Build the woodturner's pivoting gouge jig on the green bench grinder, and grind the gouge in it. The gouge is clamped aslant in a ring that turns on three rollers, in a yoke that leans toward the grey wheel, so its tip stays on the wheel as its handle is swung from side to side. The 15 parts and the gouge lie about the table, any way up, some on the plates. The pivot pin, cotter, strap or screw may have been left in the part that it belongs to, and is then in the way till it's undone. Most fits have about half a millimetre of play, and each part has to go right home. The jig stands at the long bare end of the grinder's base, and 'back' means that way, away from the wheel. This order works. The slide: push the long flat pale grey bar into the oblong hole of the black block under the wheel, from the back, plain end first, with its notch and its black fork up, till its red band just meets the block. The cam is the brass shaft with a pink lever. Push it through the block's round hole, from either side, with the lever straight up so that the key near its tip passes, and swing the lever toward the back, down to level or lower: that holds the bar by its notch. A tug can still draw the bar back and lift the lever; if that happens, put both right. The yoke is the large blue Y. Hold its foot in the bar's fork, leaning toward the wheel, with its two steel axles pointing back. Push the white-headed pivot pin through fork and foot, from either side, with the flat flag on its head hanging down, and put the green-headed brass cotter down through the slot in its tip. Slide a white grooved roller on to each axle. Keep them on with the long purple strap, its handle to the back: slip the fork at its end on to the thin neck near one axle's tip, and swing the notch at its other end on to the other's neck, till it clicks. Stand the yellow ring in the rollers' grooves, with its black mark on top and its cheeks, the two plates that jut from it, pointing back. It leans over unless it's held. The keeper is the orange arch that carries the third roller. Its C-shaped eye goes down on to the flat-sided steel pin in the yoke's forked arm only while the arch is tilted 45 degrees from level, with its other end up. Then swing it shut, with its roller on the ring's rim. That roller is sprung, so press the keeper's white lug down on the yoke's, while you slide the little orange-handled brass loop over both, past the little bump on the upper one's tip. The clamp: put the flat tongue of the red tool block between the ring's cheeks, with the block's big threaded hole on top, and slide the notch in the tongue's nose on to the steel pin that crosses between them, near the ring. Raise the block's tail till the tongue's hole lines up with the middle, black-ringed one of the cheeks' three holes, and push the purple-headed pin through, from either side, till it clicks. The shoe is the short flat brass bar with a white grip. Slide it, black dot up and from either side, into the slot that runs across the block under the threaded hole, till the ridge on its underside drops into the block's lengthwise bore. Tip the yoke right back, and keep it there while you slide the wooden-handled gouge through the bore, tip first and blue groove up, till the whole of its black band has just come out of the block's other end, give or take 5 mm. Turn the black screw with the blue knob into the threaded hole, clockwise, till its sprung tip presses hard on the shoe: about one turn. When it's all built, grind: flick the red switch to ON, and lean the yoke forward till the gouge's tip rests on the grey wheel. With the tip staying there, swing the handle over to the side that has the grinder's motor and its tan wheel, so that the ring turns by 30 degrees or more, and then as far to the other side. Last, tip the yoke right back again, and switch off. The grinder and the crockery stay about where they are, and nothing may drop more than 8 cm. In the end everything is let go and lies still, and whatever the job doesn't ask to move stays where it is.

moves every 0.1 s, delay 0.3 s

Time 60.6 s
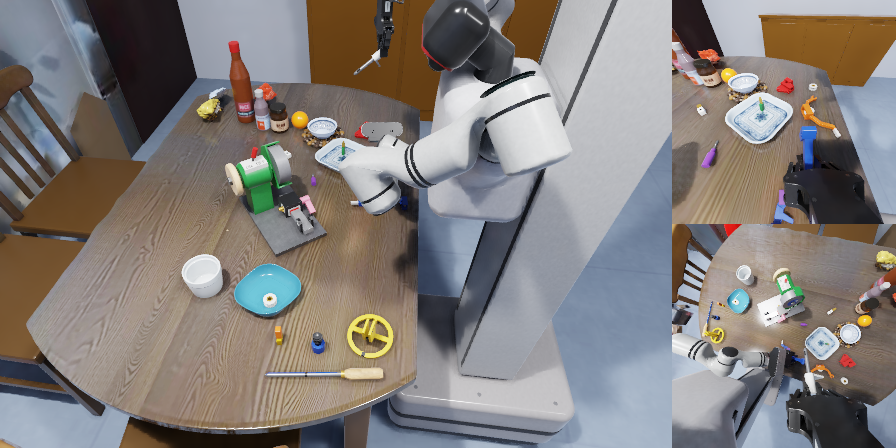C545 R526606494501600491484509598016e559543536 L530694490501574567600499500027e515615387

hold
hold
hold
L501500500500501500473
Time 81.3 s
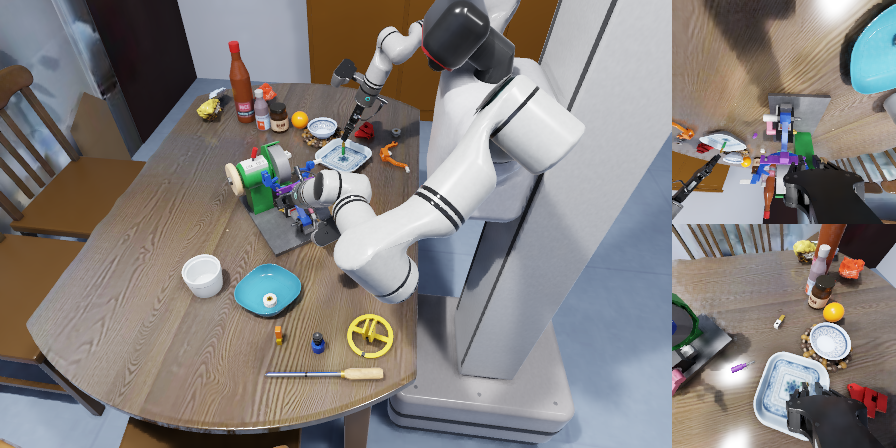C545 R504685528464592515534498594019e581601537 L468667438462565566415504447022e514604334

R498506500
R499507500
R498507500
R497506500
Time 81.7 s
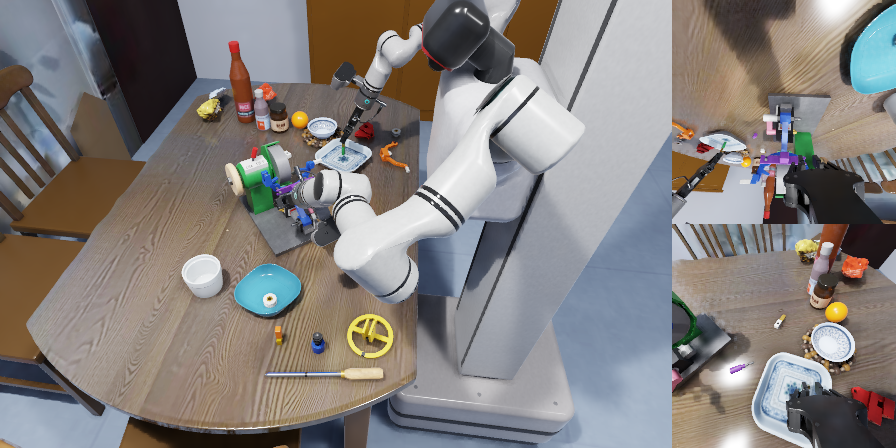C545 R504688528463592514533499594019e582602536 L468667438462565566415504447022e514604334

R496505499
R495506500
R496506499
R496504499
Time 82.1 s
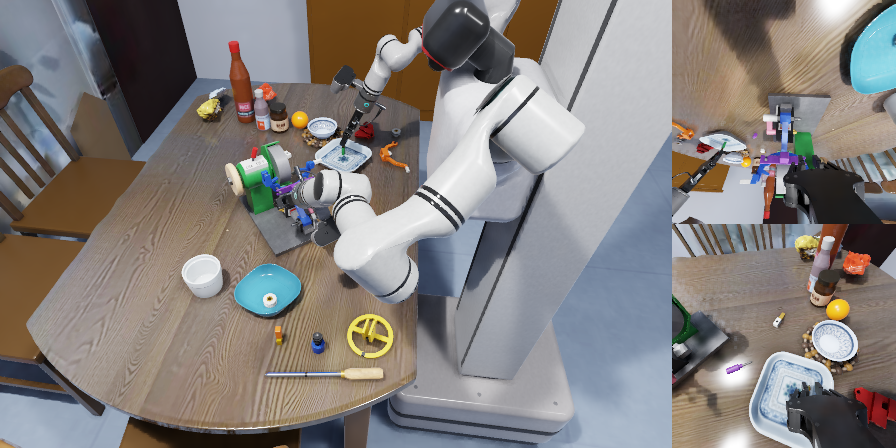C545 R503691529463592514534499594019e582603536 L468667438462565566415504447022e514604334

R497503499
R497502499
R498501499
R498500499
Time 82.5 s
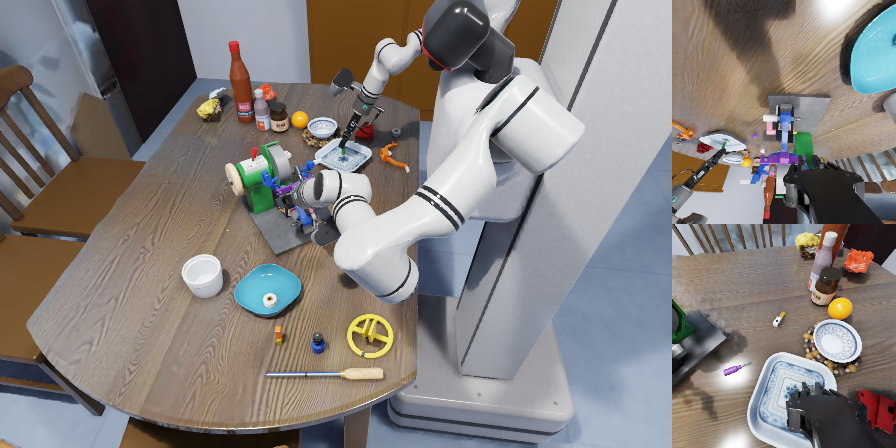C545 R502692529463592514534499594019e581604535 L468667438462565566415504447022e514604334

hold
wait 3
R500500499499500500482
R500500499499500500482
R500499501500500500491
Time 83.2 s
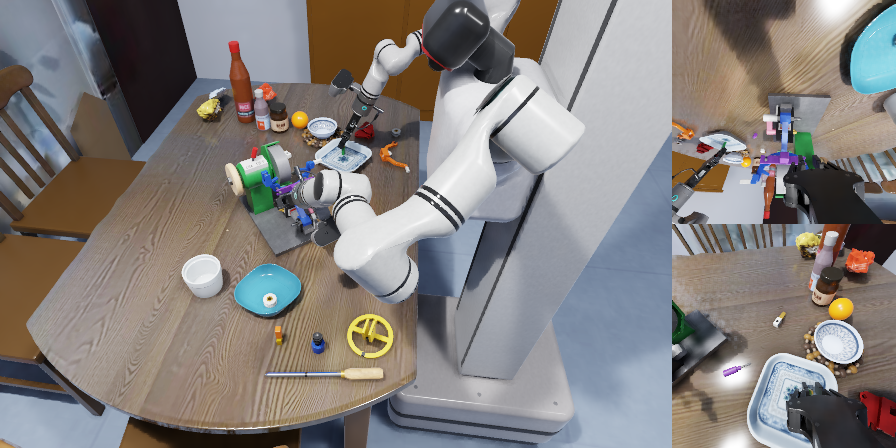C545 R502693529463592514533499594019e581605535 L468667438462565566415504447022e514604334

hold
hold
hold
hold
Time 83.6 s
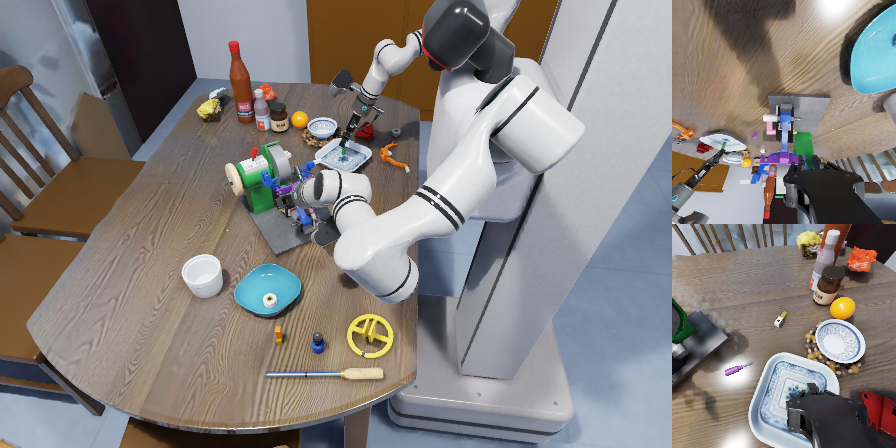C545 R502693529463592514533499594002e581604536 L468667438462565566415504447022e512602334

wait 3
R500489500 L507484513506503495500
R500479500 L513469526513507491500
R499474498498501502499 L514460530517508490500
R500475497497502502499 L514462527516507489500
R500478491491504504499 L516463525517508488500
R499479485486506506499 L513459524518509488500e473443538
R499480478479509509499 L520459523519514490500e490483520
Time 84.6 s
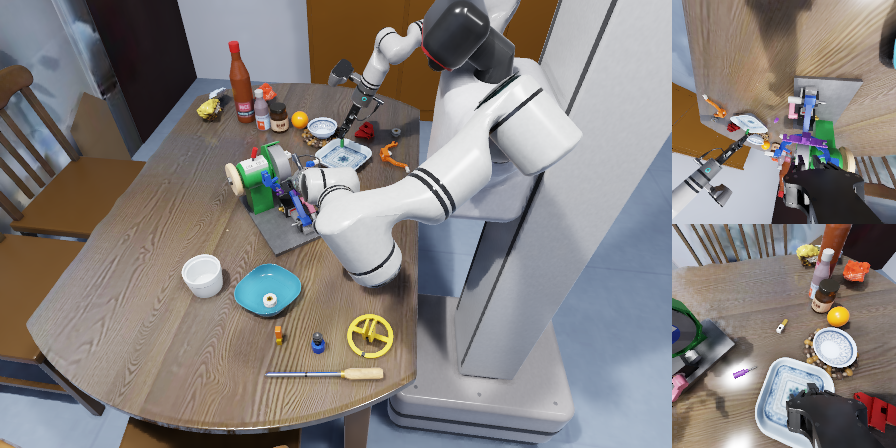C545 R501682527460591510535505594002e584599538 L478655450482553583414532461022e504587338

R497481472473510510499e534498492 L529469519518515489500
R498482470470511509499e531502489 L527483511513512489500
R496483468468512508499 L521487508511510490500
R495482467467511507499 L514493504508507494500
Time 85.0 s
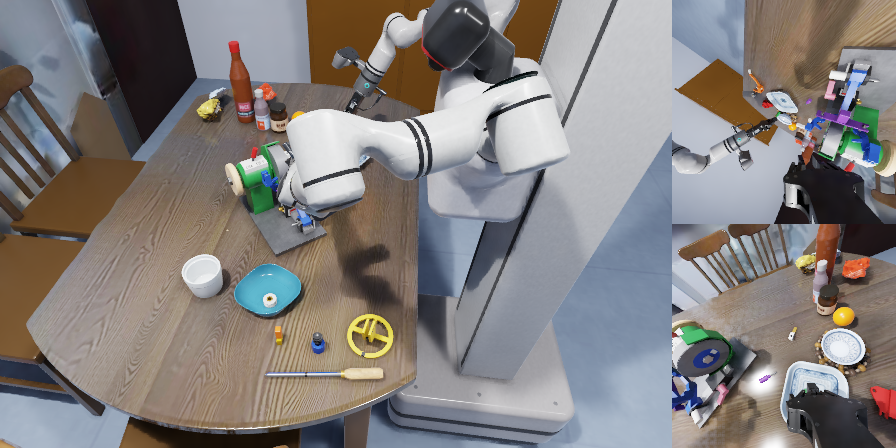C545 R499673519450586491540532586002e591596537 L483642457500534594417552481022e497576346

R495481468466510505499 L510496503505505496500
R494480467465508503499 L505499501502502497500
R494479466465507502499 L503500501e505511492
R493478465464505501499 L502500500e506512489
